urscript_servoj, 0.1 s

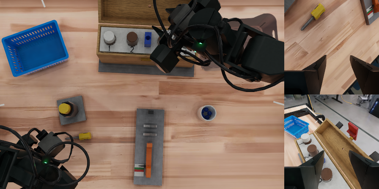R joints -26 94 65 -6 11 6, 238 -46 190, 54 62 -57, 78 -62 6, 44. L joints -18 72 41 -34 5 -73, -103 202 85, -21 -37 -91, -55 -73 42, 43. Camera 2 1 858, 11 0 -99, 0 -100 0
servoj([-0.4517, 1.6485, 1.1360, -0.0966, 0.1988, 0.0975]) # right
rq_move(115) # right
servoj([-0.3220, 1.2506, 0.7119, -0.5934, 0.0820, -1.2761]) # left
rq_move(119) # left

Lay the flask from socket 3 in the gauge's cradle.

servoj([-0.4803, 1.6353, 1.1116, -0.0922, 0.1029, 0.0302]) # right
rq_move(114) # right
rq_move(116) # left
